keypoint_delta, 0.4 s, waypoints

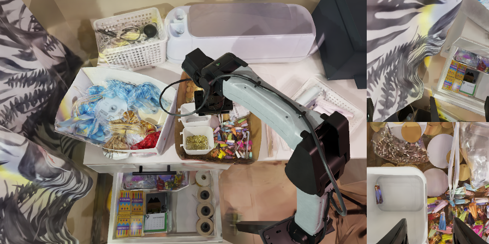R 87 658 317, 5 99 13, 100 -6 7, 41. L -392 459 -16, -18 88 44, 92 0 39, 98. Camera 776, 0 92 39, 100 0 0

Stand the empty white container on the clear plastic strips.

R500530506498499499489502499
